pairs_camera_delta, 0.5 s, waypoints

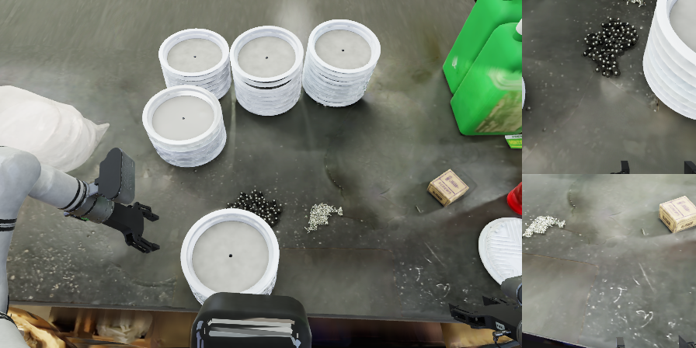R 393 245 723, -11 4 99, 98 -17 12, 62. L -232 123 831, 44 42 80, 16 84 -52, 62. Camera 836, 1 -54 -84

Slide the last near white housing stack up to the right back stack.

R: position x=-5 y=+48 z=+19 rotation rx=-3.4 ry=+1.1 rz=+1.0 | L: position x=+21 y=+39 z=-4 rotation rx=-0.5 ry=+5.8 rz=+9.0
